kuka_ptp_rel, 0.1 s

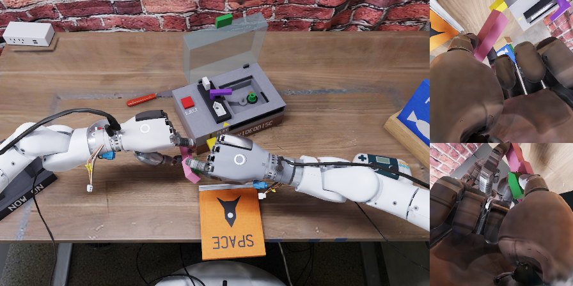R joints -12 -58 -81 -104 -67 12 -41, 431 57 159, 46 61 -64, -18 -64 -74, 13, tips -56 -153 231, -54 -173 231, -28 -145 134, -8 -148 132, 10 -153 129. L joints 17 55 57 -79 68 -50 47, 481 84 121, 25 -50 -83, 45 -70 56, 15, tips -64 154 216, -64 178 217, -32 146 134, -10 144 129, 6 152 117. Camera 40 13 880, 53 1 -85, 1 -100 0

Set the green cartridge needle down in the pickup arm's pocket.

R: PTP_REL {A1 0.06, A2 -0.08, A3 -0.02, A4 -0.13, A5 -0.06, A6 0.05, A7 0.27}
R: GRIP(0.0)
L: GRIP(0.0)
